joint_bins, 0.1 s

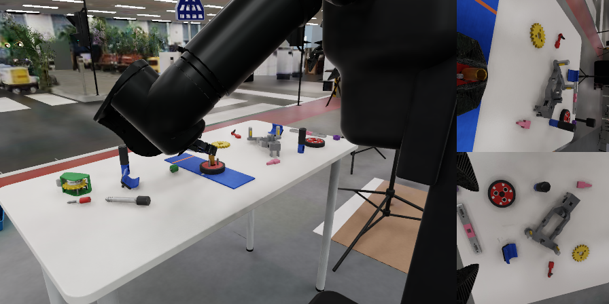R joints 41 -72 -53 -103 -6 4 79, 389 -512 261, 31 26 -91, 95 -15 28, 95. L joints -33 42 -52 -92 27 15 -41, 455 17 71, 16 -84 -52, -98 -20 1, 19. Camera -232 644 403, 65 -68 -34, -72 -70 0

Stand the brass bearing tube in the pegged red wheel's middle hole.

128 128 128 128 128 128 128 255 128 127 128 130 127 126 128 0
